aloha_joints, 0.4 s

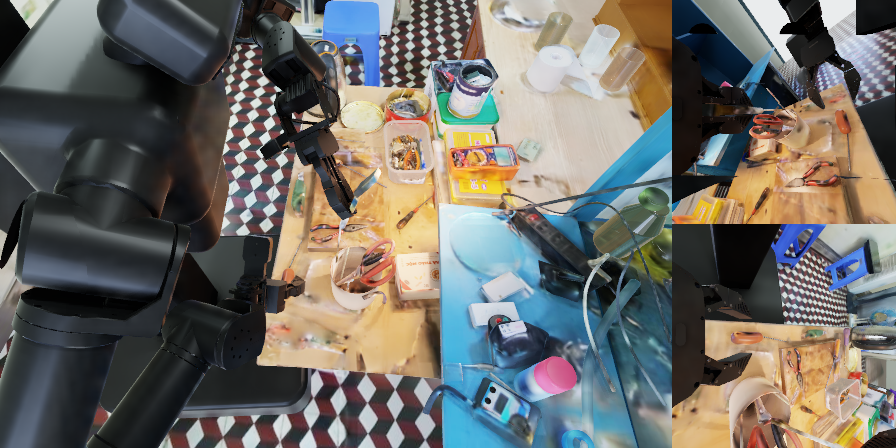R joints 32 -54 39 -145 10 44 27, 107 -50 88, 7 57 -82, 99 -13 -1, 71. L joints -2 63 -30 -150 -74 -28 -42, 265 28 261, 42 -68 -61, 40 73 -55, 15. Camera 230 -412 929, 1 52 -85, 100 -2 0
[-0.034, 1.105, -0.516, -2.613, -1.298, -0.495, -0.736, 0.14, 0.550, -0.951, 0.687, -2.534, 0.181, 0.761, 0.468, 0.66]

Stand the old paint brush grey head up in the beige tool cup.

[-0.695, 0.709, -0.905, -2.438, -1.067, -1.085, -1.216, 0.00, 0.550, -0.951, 0.687, -2.534, 0.181, 0.761, 0.468, 0.65]
